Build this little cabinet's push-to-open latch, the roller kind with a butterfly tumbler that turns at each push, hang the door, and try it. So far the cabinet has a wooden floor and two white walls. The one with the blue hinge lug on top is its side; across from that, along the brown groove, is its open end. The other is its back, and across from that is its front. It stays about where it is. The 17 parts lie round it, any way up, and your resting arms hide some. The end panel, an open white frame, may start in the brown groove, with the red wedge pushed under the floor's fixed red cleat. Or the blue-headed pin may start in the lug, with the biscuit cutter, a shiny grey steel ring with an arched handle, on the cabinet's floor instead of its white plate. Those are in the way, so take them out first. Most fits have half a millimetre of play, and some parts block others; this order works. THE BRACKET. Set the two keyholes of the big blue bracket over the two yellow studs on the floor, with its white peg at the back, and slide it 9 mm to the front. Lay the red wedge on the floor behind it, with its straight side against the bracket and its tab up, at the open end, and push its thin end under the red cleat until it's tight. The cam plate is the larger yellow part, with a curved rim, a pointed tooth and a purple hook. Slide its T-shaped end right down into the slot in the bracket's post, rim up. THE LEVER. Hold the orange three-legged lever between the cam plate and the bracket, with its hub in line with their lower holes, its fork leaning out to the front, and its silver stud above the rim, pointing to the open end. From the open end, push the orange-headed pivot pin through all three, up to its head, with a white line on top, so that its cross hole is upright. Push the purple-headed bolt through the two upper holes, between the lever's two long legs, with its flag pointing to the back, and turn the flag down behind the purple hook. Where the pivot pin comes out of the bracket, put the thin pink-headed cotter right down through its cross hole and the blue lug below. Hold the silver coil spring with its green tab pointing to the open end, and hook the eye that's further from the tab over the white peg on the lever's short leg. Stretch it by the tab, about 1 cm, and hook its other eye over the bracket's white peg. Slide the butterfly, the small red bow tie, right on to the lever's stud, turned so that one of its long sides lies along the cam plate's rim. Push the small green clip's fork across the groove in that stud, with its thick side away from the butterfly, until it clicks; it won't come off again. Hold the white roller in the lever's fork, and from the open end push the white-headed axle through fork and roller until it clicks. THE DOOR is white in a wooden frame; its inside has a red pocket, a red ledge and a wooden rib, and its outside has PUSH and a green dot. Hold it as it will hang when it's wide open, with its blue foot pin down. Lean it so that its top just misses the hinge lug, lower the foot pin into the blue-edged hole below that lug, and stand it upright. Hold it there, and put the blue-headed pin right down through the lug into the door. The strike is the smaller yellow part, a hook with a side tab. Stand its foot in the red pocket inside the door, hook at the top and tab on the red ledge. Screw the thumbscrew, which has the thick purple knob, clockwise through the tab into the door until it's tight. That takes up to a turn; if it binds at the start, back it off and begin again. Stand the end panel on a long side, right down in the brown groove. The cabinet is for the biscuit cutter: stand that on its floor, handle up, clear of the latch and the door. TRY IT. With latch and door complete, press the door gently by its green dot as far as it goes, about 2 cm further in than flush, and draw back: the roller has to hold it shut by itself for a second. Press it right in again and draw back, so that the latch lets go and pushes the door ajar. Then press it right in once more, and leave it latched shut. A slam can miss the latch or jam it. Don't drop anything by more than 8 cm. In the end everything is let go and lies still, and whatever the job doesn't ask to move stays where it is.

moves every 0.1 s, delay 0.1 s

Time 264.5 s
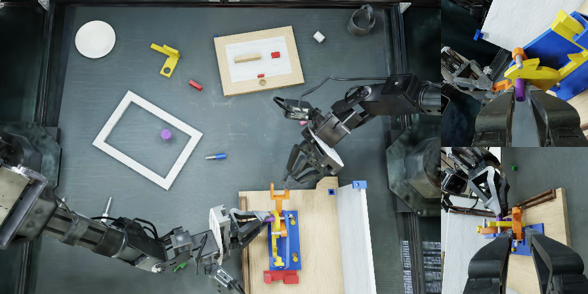C578 R534682271434543438499582558013 L526685256595516527500585447010

L506490494
L506490495
L506490495
L506490495
L506490495
L506490495
L503489496500501499514
L500490498501500500500
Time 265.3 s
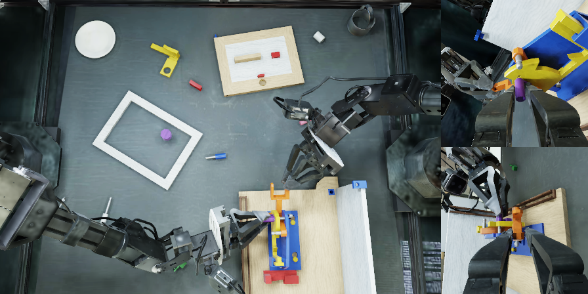C578 R534682271434543438499582558013 L526685256595516527501585448011

L500490498500500500506
L501488497
L502487497
L502486496
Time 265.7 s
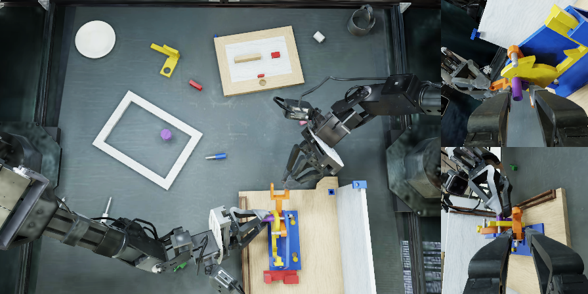C578 R534682271434543438499582558013 L526686256594518527498586449019

L501486497
L502485496499501497500
L494484494499501497500
L487483492
L488482492498500497500
L488480490498501497500
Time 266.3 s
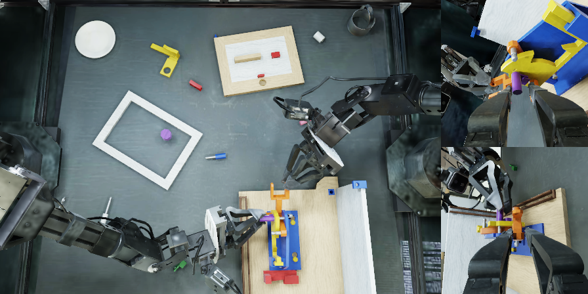C578 R534682271434543438499582558013 L523686256594518528498586450019

L489480492498500497500
L489481492498500497500
L491482493498500497500
L492482493499501496500
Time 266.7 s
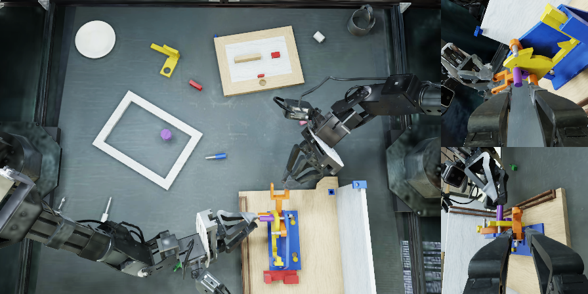C578 R534682271434543438499582558013 L520685255594519528498586449019

L492483494499501497500
L493482494498500497500
L493482493498500497500
L496484494499501497500
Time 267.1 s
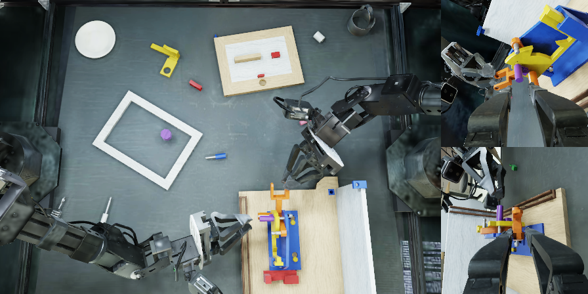C578 R534682271434543438499582558013 L517683254594518528498586449019

L498485495499501497500
L500486496499501497500
L500485496498501497500
L501485496498501497500
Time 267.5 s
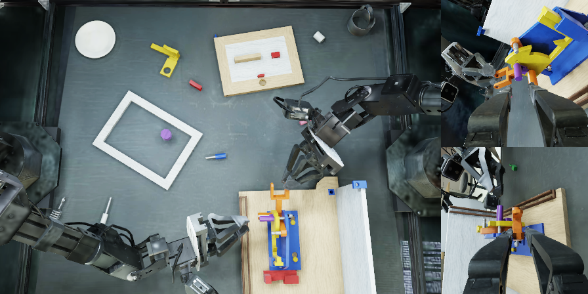C578 R534682271434543438499582558013 L516683253594519527498586450019

L501485496498500497500
L501485496498500496500
L501486497498500497500
L501486495498501497500
L501487496499501497500
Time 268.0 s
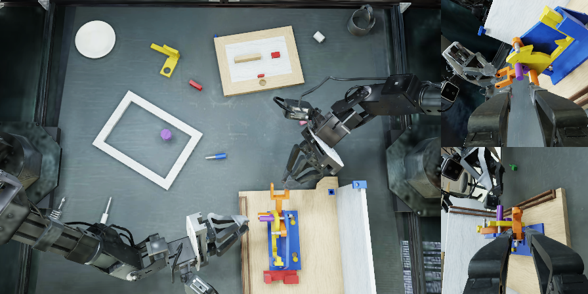C578 R534682271434543438499582558013 L516683253594518528498586450019

L501487496498501497500
L501486495498501497500
L501486495498500497500
L501487497498500497500
L501487496498501497500
L502485496498501497500
